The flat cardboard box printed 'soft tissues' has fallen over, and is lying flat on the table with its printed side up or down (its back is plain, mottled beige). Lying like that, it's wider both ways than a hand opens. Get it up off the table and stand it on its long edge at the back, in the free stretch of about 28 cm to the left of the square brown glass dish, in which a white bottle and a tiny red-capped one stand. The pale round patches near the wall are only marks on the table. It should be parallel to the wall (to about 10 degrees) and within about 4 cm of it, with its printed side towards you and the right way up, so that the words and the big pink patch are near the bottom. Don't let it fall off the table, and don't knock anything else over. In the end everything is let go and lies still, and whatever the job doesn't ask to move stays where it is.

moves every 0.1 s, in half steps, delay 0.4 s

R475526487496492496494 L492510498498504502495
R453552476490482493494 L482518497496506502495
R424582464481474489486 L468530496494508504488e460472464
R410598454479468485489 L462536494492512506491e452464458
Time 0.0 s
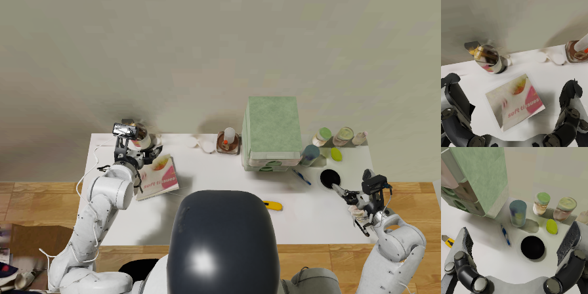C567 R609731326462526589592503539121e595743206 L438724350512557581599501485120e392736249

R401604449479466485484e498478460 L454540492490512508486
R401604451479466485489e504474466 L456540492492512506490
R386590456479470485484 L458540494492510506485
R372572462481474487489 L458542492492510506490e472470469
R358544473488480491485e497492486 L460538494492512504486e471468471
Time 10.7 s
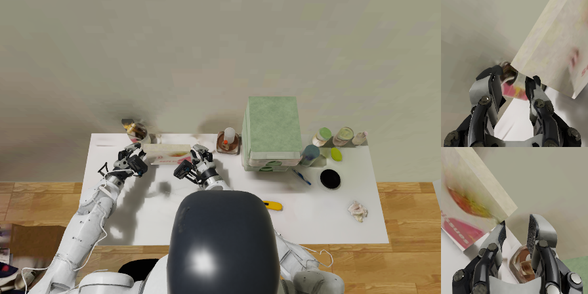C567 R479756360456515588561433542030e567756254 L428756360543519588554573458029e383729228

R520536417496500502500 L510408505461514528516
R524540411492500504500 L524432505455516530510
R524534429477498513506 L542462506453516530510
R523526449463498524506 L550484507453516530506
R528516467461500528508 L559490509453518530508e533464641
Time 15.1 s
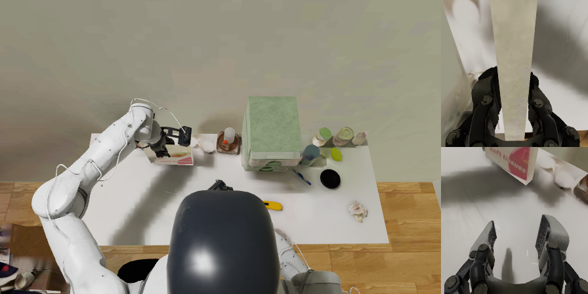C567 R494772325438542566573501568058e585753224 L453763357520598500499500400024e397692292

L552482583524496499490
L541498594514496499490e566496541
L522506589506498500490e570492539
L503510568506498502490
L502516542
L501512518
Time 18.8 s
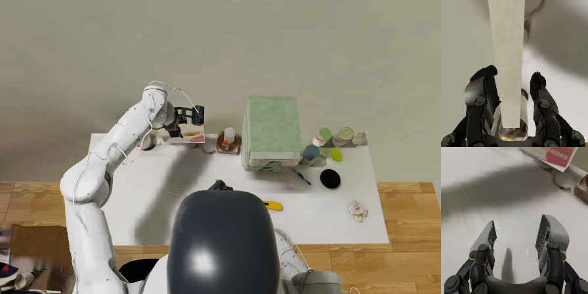C567 R494772325438542566573501568058e585753224 L465756378521597512502512401042e413687301

L498478416500504500513
L499484438500504502507
L500492468
L499500490
hold
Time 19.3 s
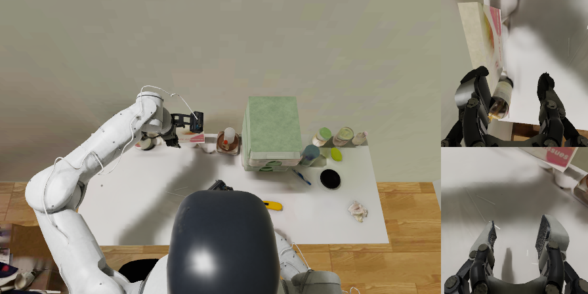C567 R494772325438542566573501568058e585753224 L464742361521597513503513401064e400677295

hold
hold
hold
hold
hold
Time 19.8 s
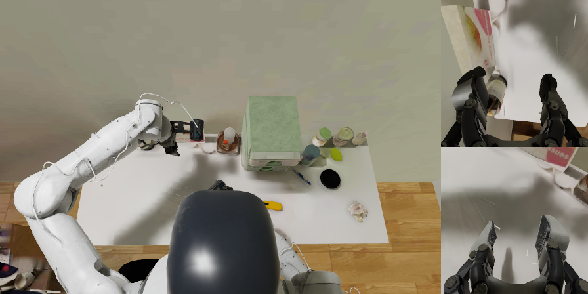C567 R494772325438542566573501568058e585753224 L465740356521597513501513401069e396675292

hold
hold
hold
hold
hold
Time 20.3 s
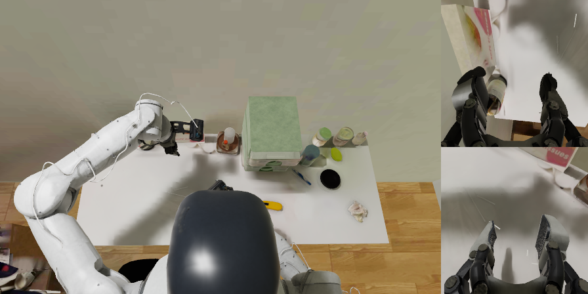C567 R494772325438542566573501568058e585753224 L465740356520597513501513401069e396675292

hold
hold
hold
hold
hold
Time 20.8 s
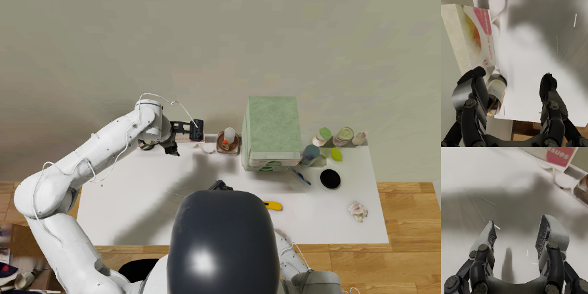C567 R494772325438542566573501568058e585753224 L464741356520597513501513401069e396675292

done
